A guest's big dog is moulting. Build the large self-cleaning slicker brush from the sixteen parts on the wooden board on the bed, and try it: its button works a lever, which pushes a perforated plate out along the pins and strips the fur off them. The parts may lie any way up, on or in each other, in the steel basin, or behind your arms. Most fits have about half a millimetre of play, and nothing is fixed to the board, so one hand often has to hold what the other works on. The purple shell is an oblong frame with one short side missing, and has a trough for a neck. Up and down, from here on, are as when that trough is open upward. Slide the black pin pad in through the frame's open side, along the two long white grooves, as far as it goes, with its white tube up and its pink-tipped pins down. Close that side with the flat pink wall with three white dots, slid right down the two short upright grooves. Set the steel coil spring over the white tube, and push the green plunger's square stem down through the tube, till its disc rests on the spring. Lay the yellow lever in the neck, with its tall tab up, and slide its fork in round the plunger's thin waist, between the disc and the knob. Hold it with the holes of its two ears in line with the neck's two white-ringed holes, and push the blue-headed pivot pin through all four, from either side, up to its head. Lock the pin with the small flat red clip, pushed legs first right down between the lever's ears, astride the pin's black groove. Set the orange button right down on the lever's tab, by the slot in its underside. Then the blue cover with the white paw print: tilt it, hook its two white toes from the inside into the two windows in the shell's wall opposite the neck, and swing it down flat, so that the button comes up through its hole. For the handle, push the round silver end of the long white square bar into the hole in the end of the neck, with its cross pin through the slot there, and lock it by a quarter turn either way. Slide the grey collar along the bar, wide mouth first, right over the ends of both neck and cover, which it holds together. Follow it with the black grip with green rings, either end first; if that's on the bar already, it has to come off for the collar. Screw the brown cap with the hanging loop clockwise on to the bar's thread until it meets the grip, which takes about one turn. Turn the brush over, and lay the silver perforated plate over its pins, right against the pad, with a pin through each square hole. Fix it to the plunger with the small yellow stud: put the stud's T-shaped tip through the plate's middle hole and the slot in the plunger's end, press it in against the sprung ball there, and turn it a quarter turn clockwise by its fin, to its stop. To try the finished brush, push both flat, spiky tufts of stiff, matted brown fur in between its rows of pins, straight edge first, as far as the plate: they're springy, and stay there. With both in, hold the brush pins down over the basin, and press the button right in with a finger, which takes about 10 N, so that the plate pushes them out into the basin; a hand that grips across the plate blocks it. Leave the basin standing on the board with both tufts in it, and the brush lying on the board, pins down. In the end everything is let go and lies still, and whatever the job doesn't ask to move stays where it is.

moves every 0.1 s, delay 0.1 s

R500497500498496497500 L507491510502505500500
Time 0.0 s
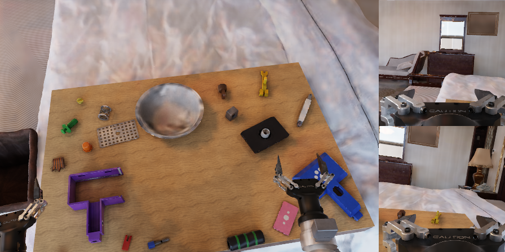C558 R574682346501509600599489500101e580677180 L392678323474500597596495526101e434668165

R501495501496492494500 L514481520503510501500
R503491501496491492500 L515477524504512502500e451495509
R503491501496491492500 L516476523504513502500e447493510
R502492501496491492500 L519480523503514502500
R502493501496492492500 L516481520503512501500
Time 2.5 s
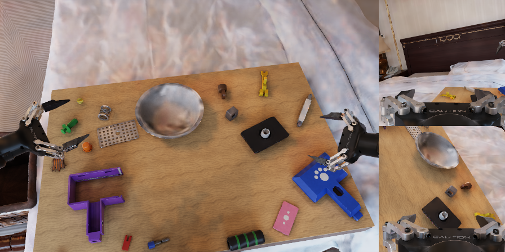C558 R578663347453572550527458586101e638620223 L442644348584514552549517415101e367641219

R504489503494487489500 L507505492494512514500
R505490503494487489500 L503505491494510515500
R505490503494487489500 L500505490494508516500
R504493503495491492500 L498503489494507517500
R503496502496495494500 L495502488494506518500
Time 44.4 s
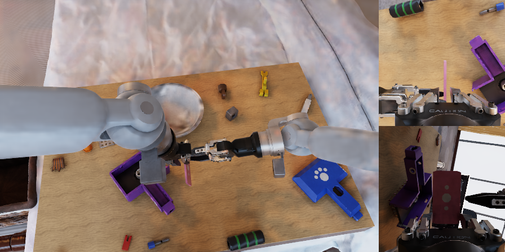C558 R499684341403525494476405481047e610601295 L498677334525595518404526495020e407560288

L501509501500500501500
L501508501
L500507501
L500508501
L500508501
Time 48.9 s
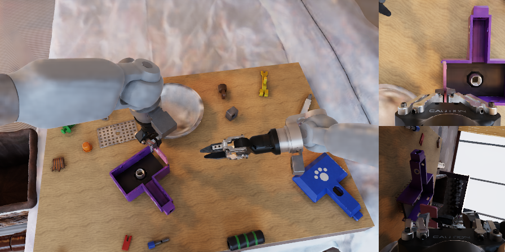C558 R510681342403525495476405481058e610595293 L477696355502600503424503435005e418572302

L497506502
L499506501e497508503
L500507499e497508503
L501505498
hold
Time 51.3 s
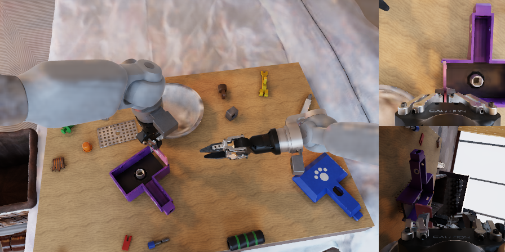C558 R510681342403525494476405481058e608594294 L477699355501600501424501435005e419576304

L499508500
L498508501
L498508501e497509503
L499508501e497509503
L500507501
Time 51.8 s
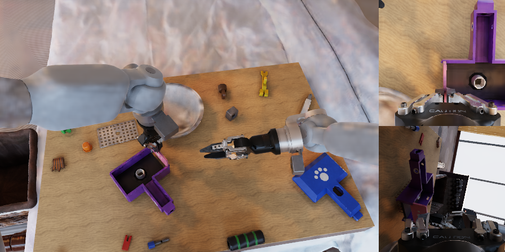C558 R510681342403525494476405481058e608594294 L477703355501600501424501435005e419578305

L500507502
L500507502
L501507502
L500507502
L500508502
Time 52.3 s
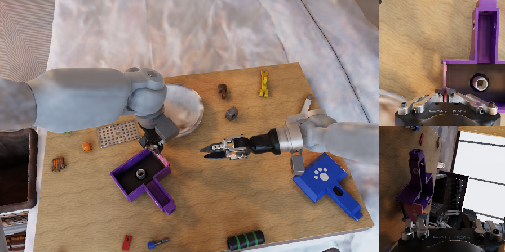C558 R510681342403525494476405481058e608594294 L478706356501600500424501435005e419581306

L499509501
L499507501
L498506501e496508501
L498507501e496509502
L499506501
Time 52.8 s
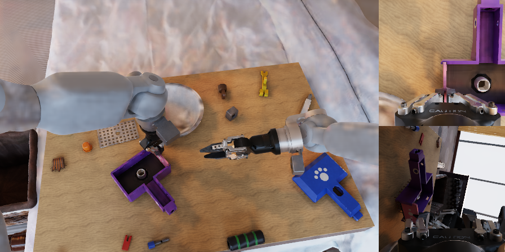C558 R510681342403525494476405481058e608594294 L478710356501600501424501435005e419583307

L499506501
L499507502
L499506501
L499503501
L499501501
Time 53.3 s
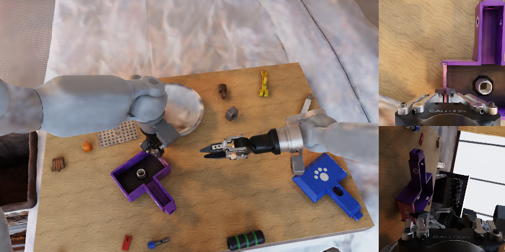C558 R510681342403525494476405481058e608594294 L478712356501600500424501435005e419585308

L499501501
L499501501
L499501501
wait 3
L499501500500500500514
L499501500500500500511
L499501500500500500508
hold
hold
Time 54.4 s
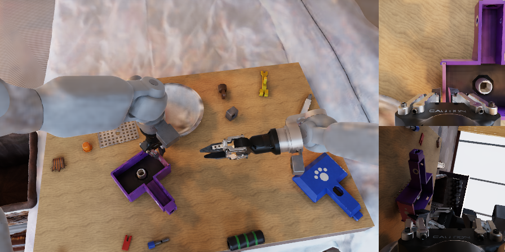C558 R510681342403525494476405481058e608594294 L478713356501600501424501435014e417584307

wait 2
L497481502502501500500
L493462504504502500500
L483466511510504499500
L475483515515506498500
L468497512515506498540
L468499512516507498540
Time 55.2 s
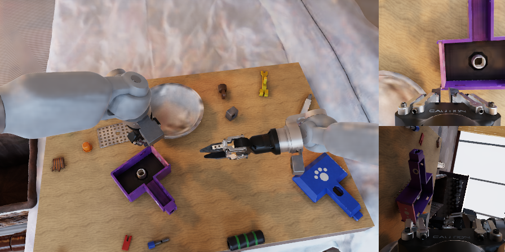C558 R510681342403525494476405481058e608594294 L468701363505598521419516443025e407577299

L480500505509504499540
L481502504509503499525
L476501514515506498514
L478504505509503499505
L479505505509504499500
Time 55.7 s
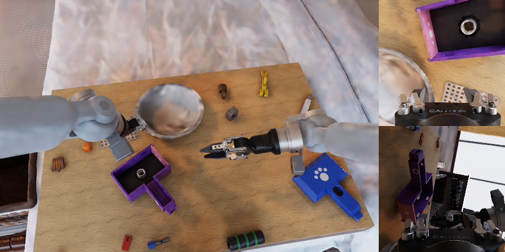C558 R510681342403525494476405481058e608594294 L456702369509591541416529454069e395578291

L476503515514507498500
L477507506508502499500
L479508506509503499500
L477507514515506498500
L476512505508502499500
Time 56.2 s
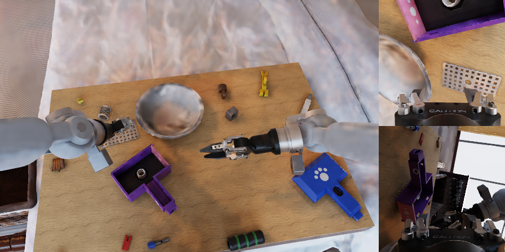C558 R510681342403525494476405481058e608594294 L446702377518578560413541472069e386582285

L478512505508503499500
L476508515515506498500
L474513507509502499500
L475514507508503499500
L477510515513506498500
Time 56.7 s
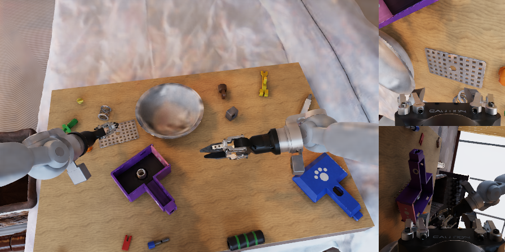C558 R510681342403525494476405481058e608594294 L437706382526564572413548489069e379591280

L472516508509502499500
L478513507508502500500
L484509509509503499500
L483511507507502499500
L486509506505502500500
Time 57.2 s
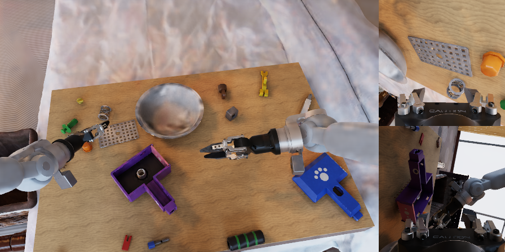C558 R510681342403525494476405481058e608594294 L427712386531551580414551501069e377599280

L489506506505501500500
L492504504503500500500e496512497
L495504503502501500500e496511496
L494502504503501499500
L494504503503501500500
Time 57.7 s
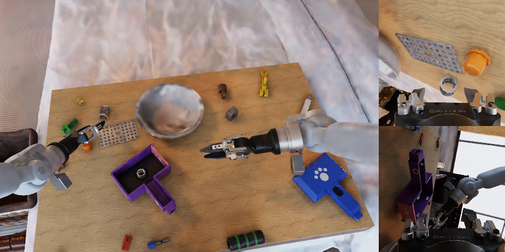C558 R510681342403525494476405481058e608594294 L423714389534545582414551507069e376605279

L493505503503501500500
L495503504
L497502503
hold
hold
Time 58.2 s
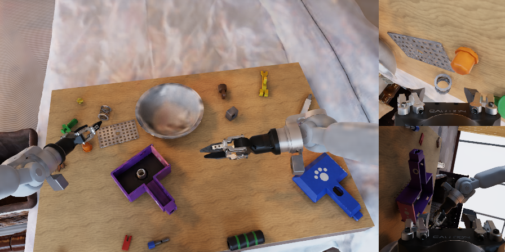C558 R510681342403525494476405481058e608594294 L421715390534543583414551509069e376608280

hold
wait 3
L504505508500501498481
L506508515499502497481
L504507513499501499486
L502505512
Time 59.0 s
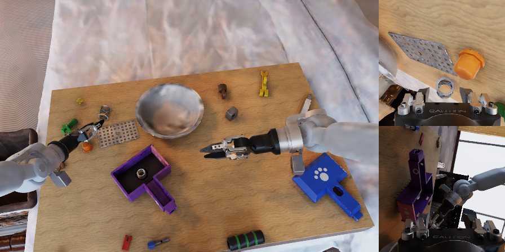C558 R510681342403525494476405481058e608594294 L423717394537543582416553510051e378610283

L504506510
L504505509
L502504508500500499500
L502504507
L502503506
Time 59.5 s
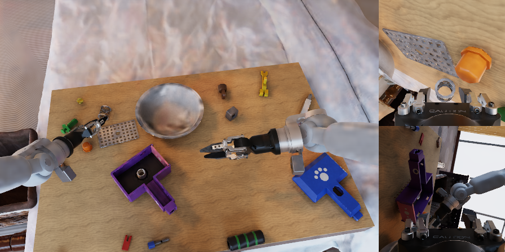C558 R510681342403525494476405481058e608594294 L425720398537543582416554510050e381613287

L503503506
L501502505
L501502503
L500501503
hold
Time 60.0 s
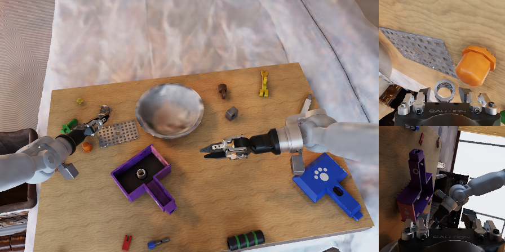C558 R510681342403525494476405481058e608594294 L426720400537543582416554510050e383614288

hold
L500501499500500500471
L500501499500500500471
L500500500500500500480
L500500500500500500485
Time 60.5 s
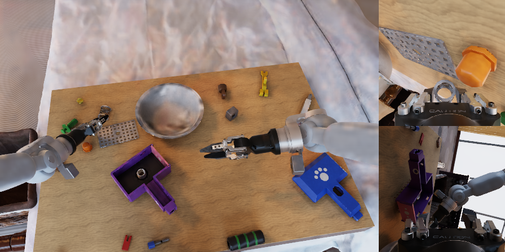C558 R510681342403525494476405481058e608594294 L426721400537543582417554510037e382612287

L500500500500500500485
L500500500500500500485
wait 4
L502478496497499500490
L505457493494499500490
L512446488490498498490
L517452480486496497490
L520458477484496496490
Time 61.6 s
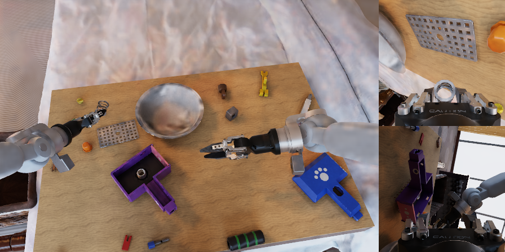C558 R510681342403525494476405481058e608594294 L428705395534555576417556497037e378599281

L521461477484496496490
L519466478484496497490
L519469477483496497490
L518472479484496497490
L519474480484496497490
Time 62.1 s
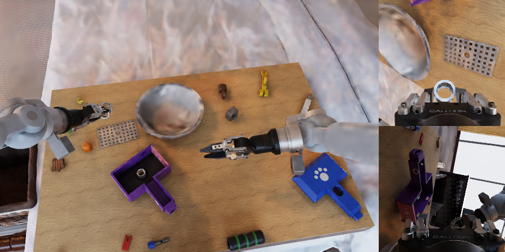C558 R510681342403525494476405481058e608594294 L437690382532576557422555471037e376585273

L519480479484496498490
L518482481484497498490
L518488479483497498490
L515490481484496498490
L516494480484495498490
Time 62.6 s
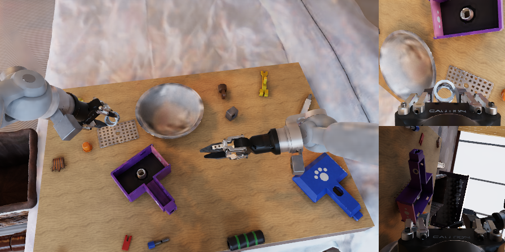C558 R510681342403525494476405481058e608594294 L446684369532589532427545448037e381577275

L515497481484495498490
L516502481484496498490
L515506480483496498490
L515511479482496498490
L515513480483495498490
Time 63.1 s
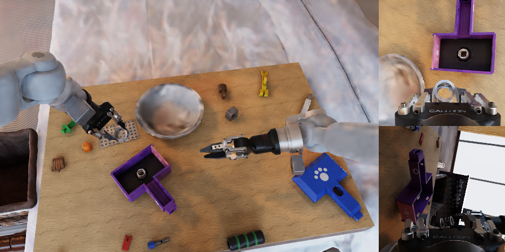C558 R510681342403525494476405481058e608594294 L455685358535594505434528430037e388575283

L514517479483495498490
L514520479483495498490
L513522482485496498490
L510521486488497498490
L508518489490497499490
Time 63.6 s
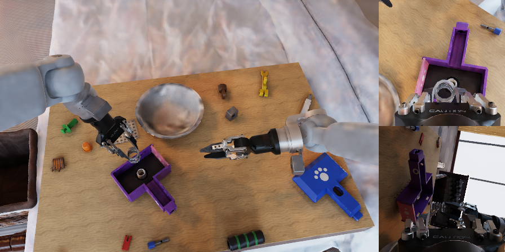C558 R510681342403525494476405481058e608594294 L462695347539590482441509420037e395579292

L505512492493498500490
L504510495496499500490
L503510497497499499490
L503510496496499499490
L502508497497500500490
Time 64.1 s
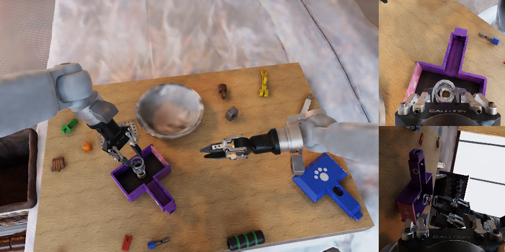C558 R510681342403525494476405481058e608594294 L464701344541588474443502418037e397584296

L502507498498500500490
L502506497498499500490
L501504498
L500505499
L500506500
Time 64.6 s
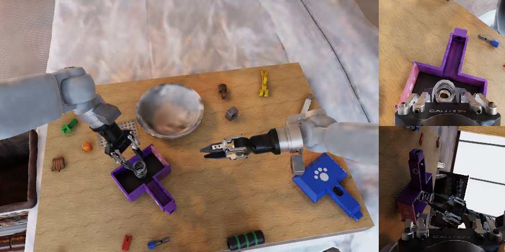C558 R510681342403525494476405481058e608594294 L465703343541587473444500417037e399586298

L499504500
L499502501
hold
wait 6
L500499500499500499490
hold
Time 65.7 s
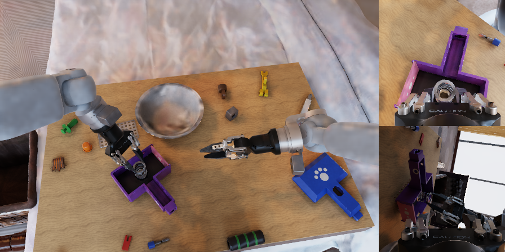C558 R510681342403525494476405481058e608594294 L465705343541587472444500417037e399587298

hold
L501502499
L501505499
L500506500
L500507501
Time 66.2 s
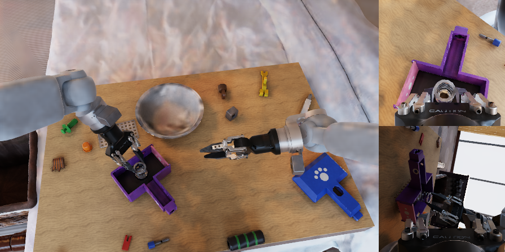C558 R510681342403525494476405481058e608594294 L465706343541587472444500417037e399588299

L500508500
L500507500
L499506500
L499507500
L500507500
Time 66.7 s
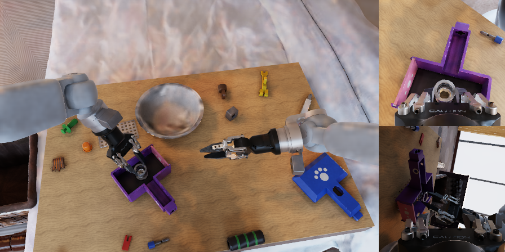C558 R510681342403525494476405481058e608594294 L465709343541587472444500417037e399590299

L500504500
hold
hold
hold
L499501500500500499514
L499501500500500499511
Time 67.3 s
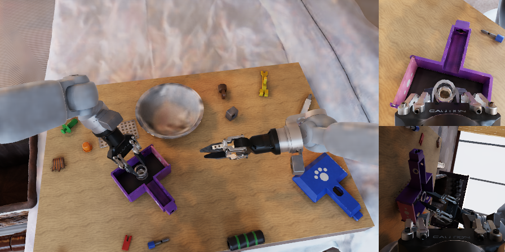C558 R510681342403525494476405481058e608594294 L465710343542586472444500417038e400591300

L499500500500500500509
hold
hold
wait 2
L489484506502501500500
L478468513504501500500
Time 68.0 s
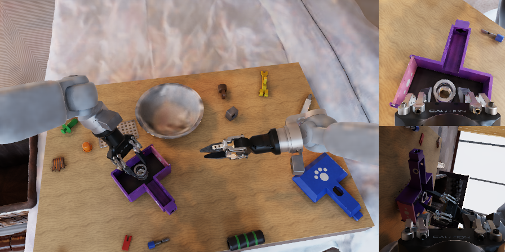C558 R510681342403525494476405481058e608594294 L464709343541587472443500418047e397590298

L472472517511502499500
L471486515516504499500
L470495509516504499500
L471497509517504498500
L471499509518504498500
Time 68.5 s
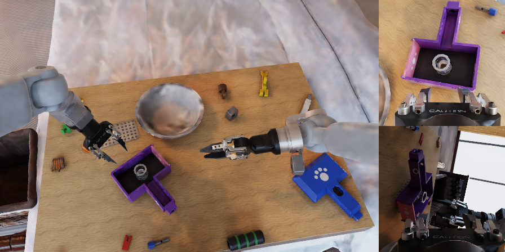C558 R510681342403525494476405481058e608594294 L448701352541591494438523425047e386586286

L471500508518504498500
L472501508517505498500e470515464
L471502508517505498500e472519464
L473502509518504498500
L472503509518504498500
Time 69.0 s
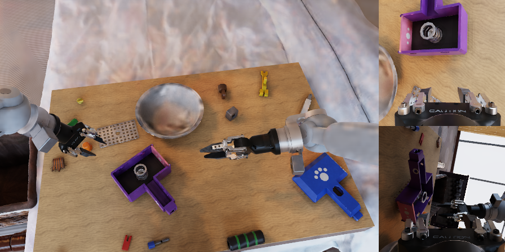C558 R510681342403525494476405481058e608594294 L431702358543588521433546443047e372592268

L473504509518504497500
L471506509517504498500
L470508508517504498500
L469507510518504498500
L467510509517503499500
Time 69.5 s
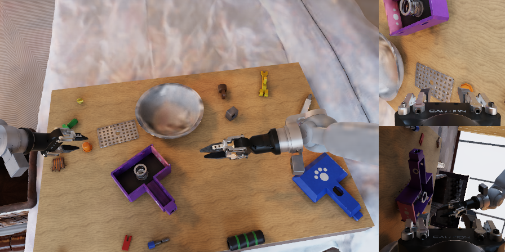C558 R510681342403525494476405481058e608594294 L416704364549575545430564469047e365601256

L467511510517503499500
L467512511518504499500
L464514510517504499500
L464517508516503500500
L467517508515503500500
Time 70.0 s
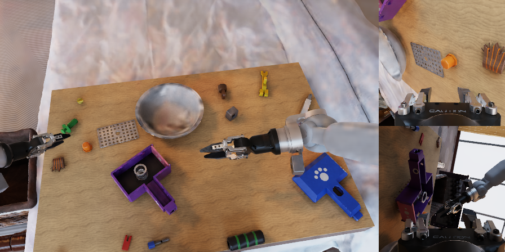C558 R510681342403525494476405481058e608594294 L401707371555554563431572498047e364607255

L478515503509502500500
L481513503507502501500
L485508505508502500500
L484509505507501500500
L487508504506501500500
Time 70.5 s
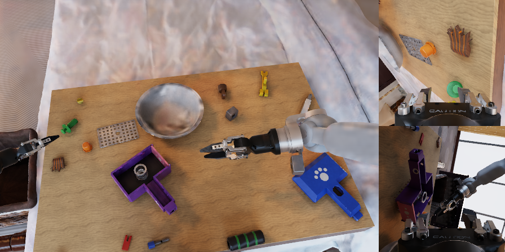C558 R510681342403525494476405481058e608594294 L392712373558543569432572513047e367613264

L490506503505501500500
L493504502503501500500e506504513
L494504502503501500500e507502514
L494505502503501501500
L493506501503500501500
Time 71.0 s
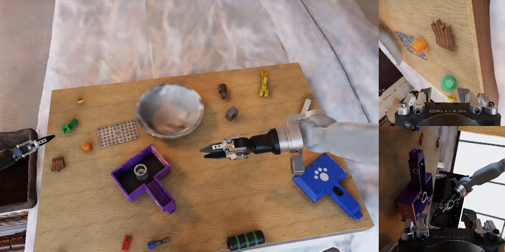C558 R510681342403525494476405481058e608594294 L388714375559538571432570520047e370617269

L493505501503501500500
L497502501
L498501501e504500508
Le503498507
hold
